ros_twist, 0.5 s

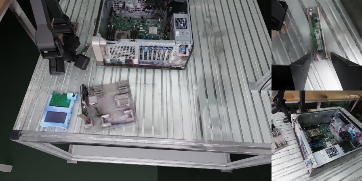R 132 -63 15, -10 41 -91, 97 23 0, 42. Camera 710 -277 749, -31 34 -89, 74 67 0

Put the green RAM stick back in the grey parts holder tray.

twist: {linear: {x: 0.000, y: 0.000, z: 0.000}, angular: {x: 0.00, y: 0.00, z: 0.00}}
gripper: {position: 0.022}
